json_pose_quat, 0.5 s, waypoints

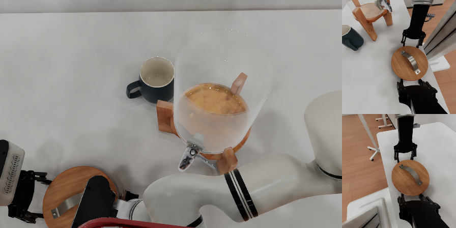R 193 96 30, 15 34 -93, 93 -37 1, 59. L 238 252 30, -5 -38 -92, -98 19 -2, 59. Camera 104 -4 770, 38 -3 -93, -8 -100 0
{"right": {"position": [0.193, 0.096, 0.030], "rotation": [0.104, -0.812, -0.551, -0.160], "gripper": 0.059}, "left": {"position": [0.238, 0.252, 0.030], "rotation": [0.144, 0.623, -0.757, 0.134], "gripper": 0.059}}

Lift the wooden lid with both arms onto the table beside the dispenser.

{"right": {"position": [0.186, 0.083, 0.038], "rotation": [0.104, -0.812, -0.552, -0.160]}, "left": {"position": [0.241, 0.266, 0.037], "rotation": [0.145, 0.623, -0.757, 0.134]}}
